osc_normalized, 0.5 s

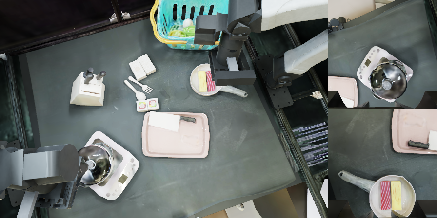R 79 -258 102, -34 8 -94, 32 95 -4, 32. L -65 201 203, -30 -4 -95, 35 92 -15, 45. Camera -116 -4 723, 21 -8 -97, -34 -94 0

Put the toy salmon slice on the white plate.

[-0.001, 0.003, 0.003, -0.004, -0.003, 0.000, 0.11, 0.000, 0.000, 0.000, 0.000, 0.000, 0.000, -0.21]
